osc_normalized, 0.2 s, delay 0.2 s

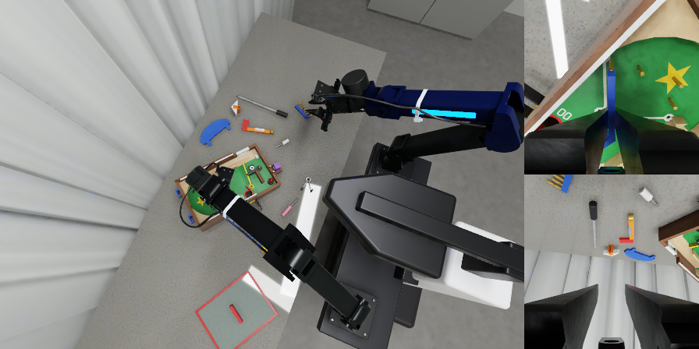R 327 -287 218, 77 0 -64, -7 99 -8, 30. L 493 94 98, 10 -8 -99, 99 14 9, 6. Camera 303 190 962, 11 -26 -96, -92 -39 0

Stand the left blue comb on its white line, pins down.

[0.000, 0.000, 0.000, 0.000, 0.000, 0.000, 0.29, -0.017, 0.012, -0.036, 0.001, 0.004, 0.000, 1.00]
